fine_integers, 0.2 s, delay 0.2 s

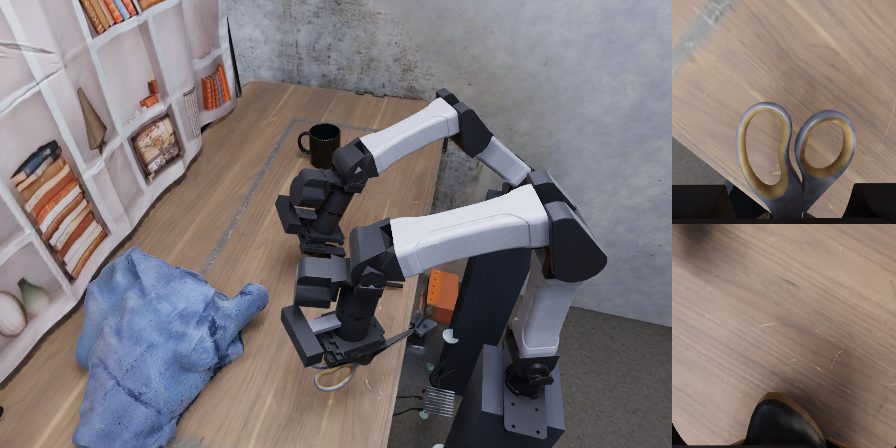R 428 68 33, 35 23 -91, 53 -85 -1, 57. L 287 324 105, 13 12 -98, 66 -76 0, 25. Camera 228 751 807, 18 -71 -68, -97 -25 0
42755,6799,3324,-28373,-8171,-6180,5715,28696,32400,10513,-28733,-10716,-2524,2452

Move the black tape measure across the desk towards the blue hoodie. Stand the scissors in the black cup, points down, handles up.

41877,7083,1847,-28499,-8350,-5769,1602,28689,32409,10512,-28735,-10710,-2524,0
